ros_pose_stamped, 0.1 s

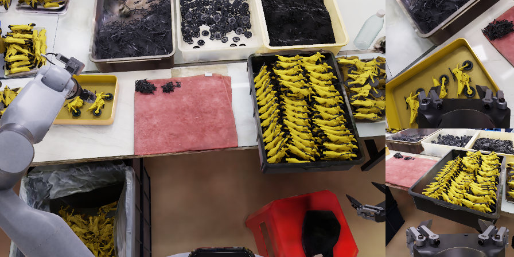R 295 -447 207, 74 31 -59, 39 -92 0, 90. L 698 424 150, 47 2 -88, -47 -84 -27, 69. Camera 21 28 1145, 46 1 -89, -2 -100 -2
right_pose: {position: {x: 0.2948, y: -0.4468, z: 0.2070}, orientation: {x: -0.875, y: -0.177, z: -0.443, w: 0.088}}
right_gripper: {position: 0.0898}
left_pose: {position: {x: 0.6978, y: 0.4244, z: 0.1498}, orientation: {x: -0.931, y: 0.273, z: -0.229, w: 0.077}}
left_gripper: {position: 0.0693}

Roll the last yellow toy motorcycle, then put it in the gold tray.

left_pose: {position: {x: 0.6956, y: 0.4236, z: 0.1486}, orientation: {x: -0.931, y: 0.276, z: -0.226, w: 0.075}}
left_gripper: {position: 0.0698}
